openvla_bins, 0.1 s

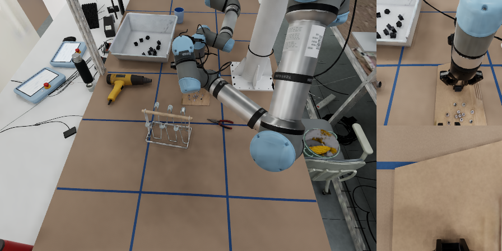R 51 -268 1379, 0 57 82, 100 4 -2, 27. L -13 -274 1069, 2 1 100, 100 4 -2, 17. Camera 1000, 0 -57 -82

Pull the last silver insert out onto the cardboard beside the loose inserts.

128 127 127 128 128 128 126 128 128 128 128 128 128 48
